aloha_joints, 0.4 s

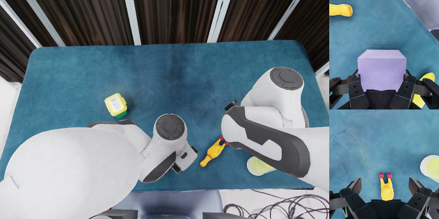R joints 1 -10 2 -159 1 149 6, 383 -232 136, 0 0 -100, -75 -66 0, 85. L joints -24 4 -14 -161 2 164 48, 289 14 61, 0 0 -100, -72 69 0, 60. Camera 135 20 860, 39 2 -92, 3 -100 -1
[-0.422, 0.063, -0.252, -2.802, 0.034, 2.859, 0.840, 0.71, 0.012, -0.178, 0.043, -2.770, 0.015, 2.594, 0.106, 0.99]

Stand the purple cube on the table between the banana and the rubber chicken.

[-0.426, 0.048, -0.254, -2.826, 0.034, 2.874, 0.834, 0.23, 0.012, -0.178, 0.043, -2.770, 0.015, 2.594, 0.106, 1.00]
